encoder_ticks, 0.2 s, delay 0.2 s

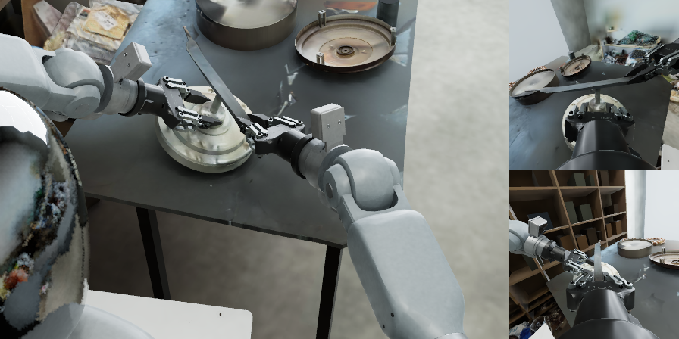R joints -12 59 -21 83 57 -26 -17, 650 61 143, 52 78 -33, 77 -60 -20, 22. L joints 131 54 -66 -81 -96 -3 7, 692 137 94, 61 -50 -61, -73 -66 -19, 47. Camera -163 -261 1033, 61 23 -76, 34 -94 -1
1909,2722,1805,2987,2699,1747,1858,22,3537,2657,1294,1128,961,2010,2133,47

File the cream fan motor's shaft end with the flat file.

1874,2609,1790,3076,2745,1765,1853,0,3537,2657,1294,1128,961,2010,2133,1
